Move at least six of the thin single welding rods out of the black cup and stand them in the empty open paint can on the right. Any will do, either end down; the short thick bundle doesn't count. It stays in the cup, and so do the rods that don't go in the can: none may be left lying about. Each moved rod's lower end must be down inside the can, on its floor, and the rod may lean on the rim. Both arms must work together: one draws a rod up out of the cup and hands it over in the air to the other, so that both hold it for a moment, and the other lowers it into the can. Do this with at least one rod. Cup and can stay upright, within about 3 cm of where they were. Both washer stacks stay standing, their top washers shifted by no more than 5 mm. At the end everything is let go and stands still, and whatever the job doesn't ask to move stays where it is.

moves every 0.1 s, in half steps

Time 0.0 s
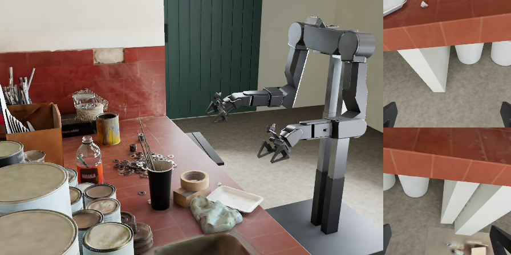C521 R520691798417551477465485592099e627671847 L576692667427553457459517590099e686670709

R509462480496488500460 L509458489502506505460 B500500499
R516424457490478502460 L515412474504512510460
R513388453489476511462 L525376450496510516460
R516386452489474511483 L531374448496510516470
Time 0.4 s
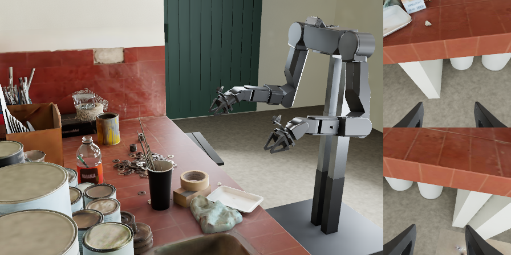C521 R524682792422552465454490588049e627670849 L578681664421550464465512593048e689668704

R515388448488472512500 L526384463499512513486
R512384446488474512500 L528384464499510513500
R514386447489474511500 L527380461498510514500
R514386445489474511500 L523378460497512516500
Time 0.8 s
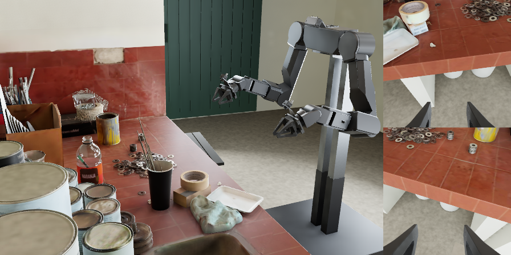C521 R529661780431546444435496576045e620668850 L585659658414545476475505597034e696663694

R515390450489474511500 L525380461498512514500
R517390449487474510500 L522378457496510514500
R517394451490474509500 L521372461496510516500
R517392449489474511500 L523378462498512514500
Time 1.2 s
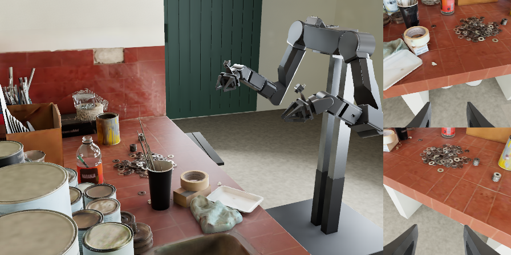C521 R533642770442539428422499562045e610665848 L590639652409538486485500599034e699655683

R517394449489474511500 L524380463498512514500
R522396448488474508500 L524382458496510514500
R516408457491478507500 L512426472499504508500
R514418461491480507500 L502472479
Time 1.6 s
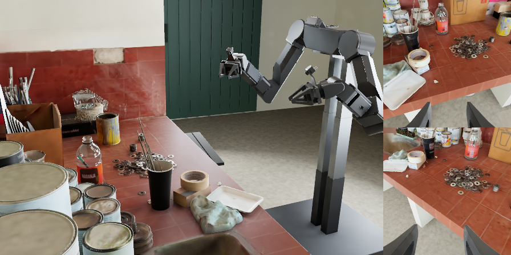C521 R537624760455532416412500547045e599661843 L594621647405531492492500600034e700648675

R516430463491482505500 L498498495
R514434462492482503500
R514432461492482503500
R512434462492484503500
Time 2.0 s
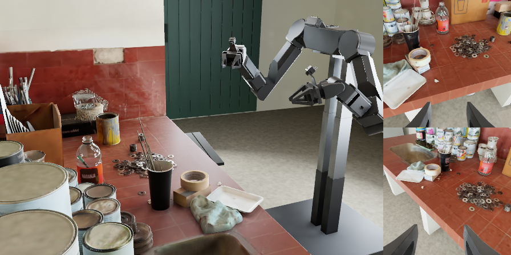C521 R540611755465527410407499536045e590655839 L594621646405532492491500600034e700648675

R512438457490482502500 L496498498
R512440457491480501500 L497496501
R510444461494482500500
R503464473496490500500
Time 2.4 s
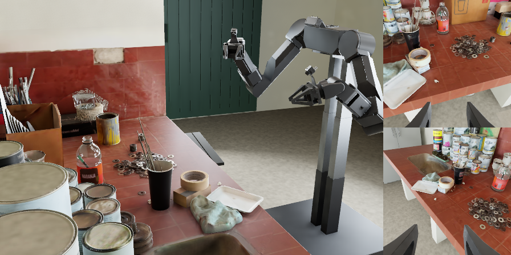C521 R543600749475522406403499525045e584650834 L593621646405531492491500600034e700648675

R504472476496492498500e477478493
R506474474496490498500e476476496
R503470477497492501500
R497474486496494498500
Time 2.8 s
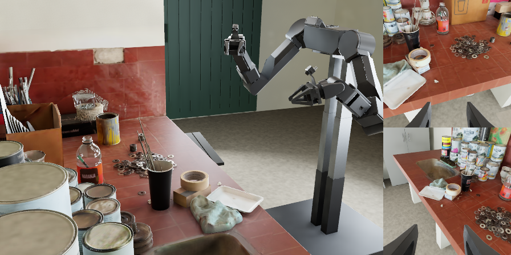C521 R545594745482519404402499518045e579646832 L593621646405531492491500600034e699648675

R499484487498494499500
R499488487
R499486487498496499500
R501484487496496498500e484482502
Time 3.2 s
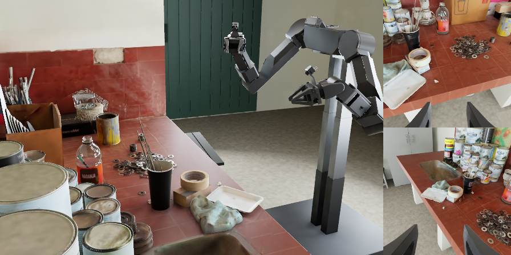C521 R545591743484518403401499516045e577644832 L593621646405531492491499600034e699648675

R499484487496496498500e483480504
R500488489
R493494497
R493498497
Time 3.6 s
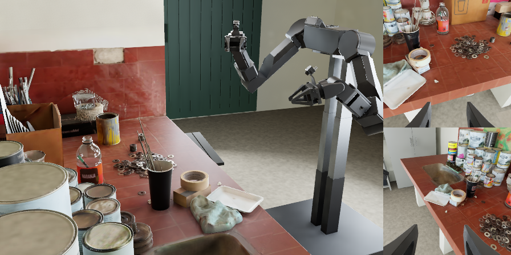C521 R546589742486517402401499514045e576643831 L593621646405531492491499600034e699648675

R493500497
R494500498
R494500498
R494500498
R496498498
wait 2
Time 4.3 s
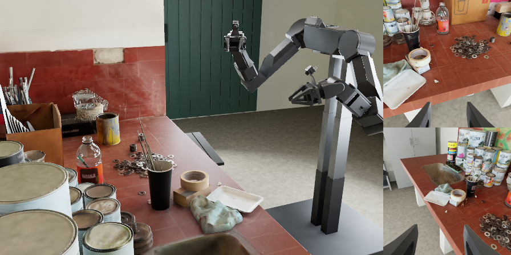C521 R546589741486517402401499514045e576642831 L593621646405531492491499600034e699648675

hold
B505501500
B510502500
B514503500
B518503500
B519504500
